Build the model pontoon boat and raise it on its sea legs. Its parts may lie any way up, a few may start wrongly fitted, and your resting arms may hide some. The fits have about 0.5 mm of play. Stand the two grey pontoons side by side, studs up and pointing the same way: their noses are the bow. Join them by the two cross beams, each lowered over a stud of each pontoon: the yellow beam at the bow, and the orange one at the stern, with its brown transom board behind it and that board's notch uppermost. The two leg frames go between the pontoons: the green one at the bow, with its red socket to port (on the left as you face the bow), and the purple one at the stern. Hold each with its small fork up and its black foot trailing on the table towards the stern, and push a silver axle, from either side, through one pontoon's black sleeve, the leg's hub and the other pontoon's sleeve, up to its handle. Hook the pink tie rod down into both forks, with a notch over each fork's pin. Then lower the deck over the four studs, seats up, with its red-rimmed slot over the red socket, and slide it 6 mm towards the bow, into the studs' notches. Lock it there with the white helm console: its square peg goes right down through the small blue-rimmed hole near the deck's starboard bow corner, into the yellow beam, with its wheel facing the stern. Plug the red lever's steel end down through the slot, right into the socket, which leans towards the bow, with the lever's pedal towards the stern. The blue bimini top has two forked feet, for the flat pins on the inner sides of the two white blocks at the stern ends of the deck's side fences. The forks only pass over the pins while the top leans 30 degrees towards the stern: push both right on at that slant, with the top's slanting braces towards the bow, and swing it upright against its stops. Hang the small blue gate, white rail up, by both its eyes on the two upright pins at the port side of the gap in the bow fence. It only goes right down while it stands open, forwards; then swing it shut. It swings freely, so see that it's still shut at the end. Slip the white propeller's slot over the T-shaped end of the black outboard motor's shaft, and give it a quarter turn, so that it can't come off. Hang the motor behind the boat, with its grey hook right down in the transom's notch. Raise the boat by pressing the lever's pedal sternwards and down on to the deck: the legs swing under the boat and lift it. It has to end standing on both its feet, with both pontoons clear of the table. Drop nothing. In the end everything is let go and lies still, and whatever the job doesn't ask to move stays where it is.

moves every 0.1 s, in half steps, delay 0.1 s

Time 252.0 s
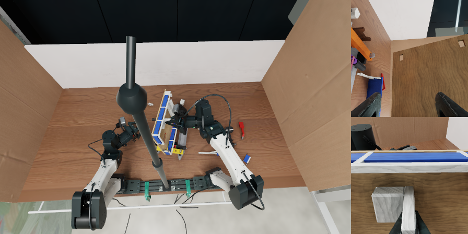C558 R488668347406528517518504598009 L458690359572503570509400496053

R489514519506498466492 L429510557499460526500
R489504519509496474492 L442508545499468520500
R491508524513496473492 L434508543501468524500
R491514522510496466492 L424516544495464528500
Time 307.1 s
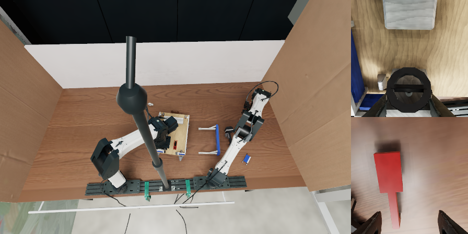C558 R617735382504598482599493485053 L481721334498600497599501488034

R469514527509498514500 L492508494
R469514527509498514500 L492508494
R469514527507498514500 L492508494
R467514524507498516500 L492508494
R469514527507498514500 L492508494
R469514529509496514500 L492508494
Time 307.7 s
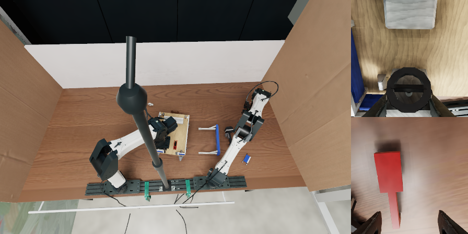C558 R617735382504598482599493485053 L481721334500600498599500488034

R469514529509496514500 L494508494
R469514527507498514500 L494508496
R467514524507498516500 L494508496
R469514527509498514500 L494508496
R469514529509496514500 L494508496
R467514524507498516500 L494508496
R467514524507498516500 L494508496
R469514527509498514500 L494508496
R469514529509498514500 L494508496
R467514526507498516500 L494508496
R467514524507498516500 L494508496
R469514529509496514500 L494508496
R469514529509496514500 L494508496
R469514527507498514500 L494508494
R467514524507498516500 L494508496
R469514527509498514500 L494508496
R469514529509498514500 L494508496
R475510519505498512500 L494508496
R492504508502498504500 L494508496
R502500502500500500500 L494508494
R496502506 L494508496
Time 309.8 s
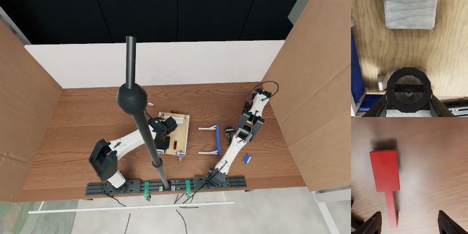C558 R619734381506598481598491485054 L481721334500600499599500488034

R485502515506498506500 L494508496
R475504523508498510500 L494508496
R471504525510498510500 L494508496
R469504525509498512500 L494508496
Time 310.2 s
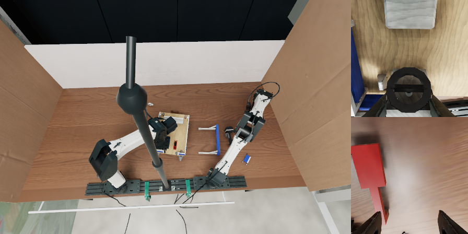C558 R621734379510597479598487485054 L481721334500600499599500488034

R469504525509498512500 L494508496
R469504525509498512500 L494508496
R469504525509498512500 L494508494
R469504525509498512500 L494508494
R469504525509498512500 L494508496
R467504524509498512500 L494508496
R467504524509498512500 L494508494
R467504524509498512500 L494508494
R469504525509498512500 L494508496
R469504525509498512500 L494508496
R469502525509498512500 L494508494
R469502525509498512500 L494508494
R469502525509498512500 L494508496
R471504525509498512500 L494508496
R471502525509498512500 L494508496
R475502523510498510500 L494508496
R477502523510498510500 L494508494
R477502521508498510500 L494508494
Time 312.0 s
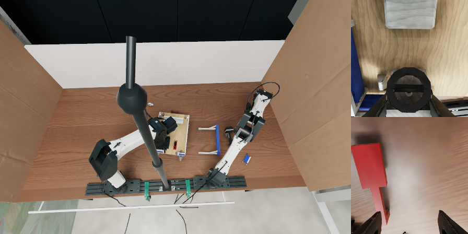C558 R621734379509597479598488485054 L481721334500600499599500488034

R477502519508498508500 L494508496
R479502521508498508500 L494508496
R477502519508498508500 L494508496
R454516536513492517500 L496510498
R431530551517488523500 L500510500498498504490
R434524547515488523500 L500510500
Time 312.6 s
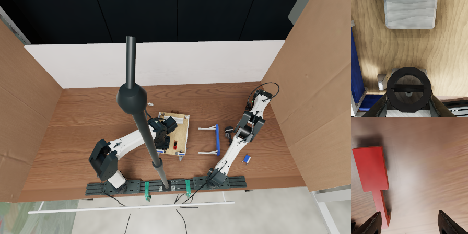C558 R620736380508598480598489485054 L481721334500600499599500488034

R438530539515490523500 L500510500498498504518
R451542530513492521500 L500510498498498504518
R463550514511496517500 L498486498498498502515
R474544509509498514500 L494466498
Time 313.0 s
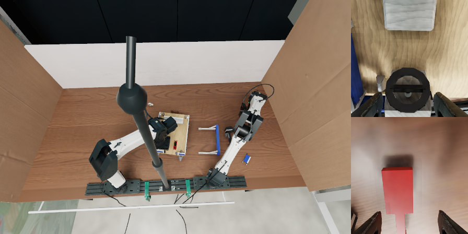C558 R615743384502599484599496488054 L481721334500600499599499489050

R478534505507498512500 L498452500500502500500
R484524509510498510500 L504444508504502496500
R484514509510498510500 L506458506504502494500
R486504509508500508500 L504460506504502496500
